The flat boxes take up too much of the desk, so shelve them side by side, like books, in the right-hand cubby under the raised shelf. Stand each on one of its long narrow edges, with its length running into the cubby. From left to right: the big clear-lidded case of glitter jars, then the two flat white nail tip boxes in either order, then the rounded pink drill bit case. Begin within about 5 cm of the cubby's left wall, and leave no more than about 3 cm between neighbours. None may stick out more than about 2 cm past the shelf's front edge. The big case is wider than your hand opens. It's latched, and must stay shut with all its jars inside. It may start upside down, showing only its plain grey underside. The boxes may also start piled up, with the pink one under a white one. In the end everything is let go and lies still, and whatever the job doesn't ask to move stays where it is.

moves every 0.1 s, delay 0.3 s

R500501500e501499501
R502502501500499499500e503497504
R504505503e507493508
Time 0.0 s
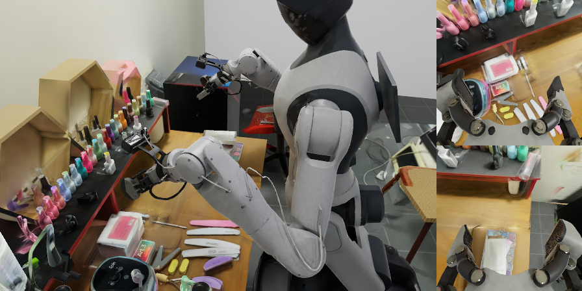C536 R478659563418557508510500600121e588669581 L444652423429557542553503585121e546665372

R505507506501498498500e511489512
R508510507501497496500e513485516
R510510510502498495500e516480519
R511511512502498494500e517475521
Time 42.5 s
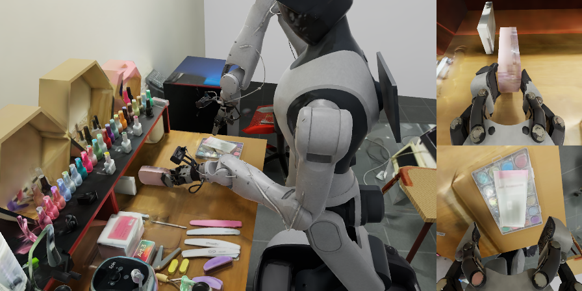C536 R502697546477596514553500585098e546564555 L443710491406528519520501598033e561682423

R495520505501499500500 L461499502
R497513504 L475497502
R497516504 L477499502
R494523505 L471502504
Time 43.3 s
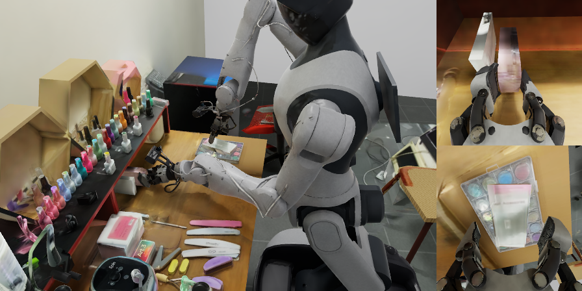C536 R498710550477596514552500586098e537575556 L421711493406528518519501598033e543678431

R501514500 L497505500
R501515500 L499505500
R500510500500499499460 L499502500500500500514
R501504500500499499460 L499500501500500500508
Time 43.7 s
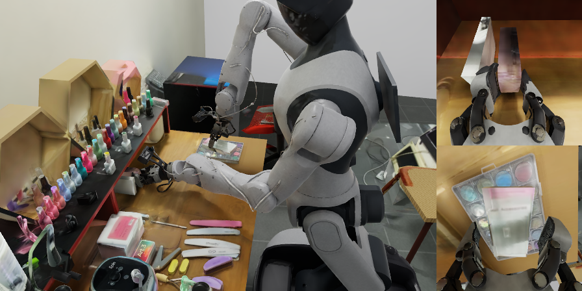C536 R498716550477596514552500586098e534579556 L417713494406528518519501598033e537676433

R500500501500500500460 L499499501501500500506
R501500501500500500460
R501501501500500500460
R501501501500500500460
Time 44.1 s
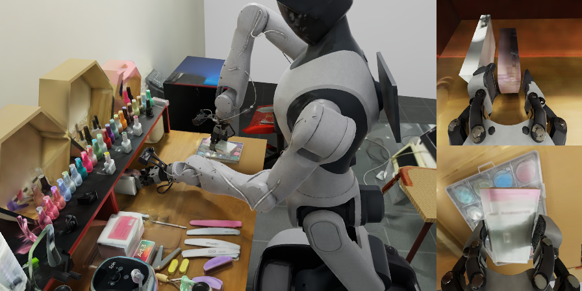C536 R498718550478597514551499586076e533581556 L417713494406528518519501598041e537676434

R499486498499500501490 L508500498
R498471495498500502490 L515500497
R495462494498501503490 L519502496
R489471484493502506490 L524500496
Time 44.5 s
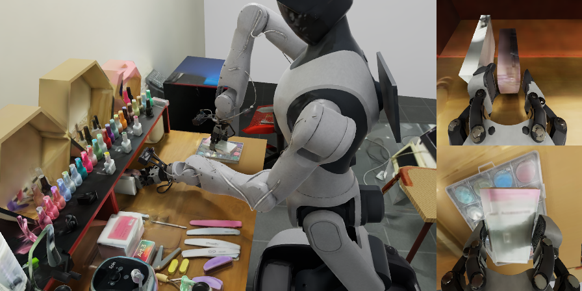C536 R498717550478597513551500586076e534579556 L418713494406528518519500598041e538676433

R482481473488502509490 L528498495
R487489477489501506490 L523498496e515507484
R487492478489501506490e505504517 L525496495e516506482
R484494474487502509490 L531492495
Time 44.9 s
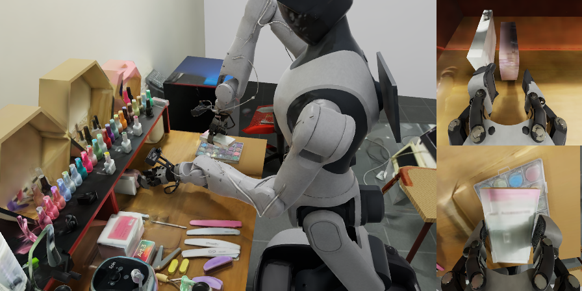C536 R494705543470595505552512585076e540573558 L427712492406528518519500598041e545679429

R488496477489502507490 L528495496
R490497477490501506490 L528493494502504499514
R485495472487502508490 L530488491503506498514
R488497477489502506490 L526491491503504498509
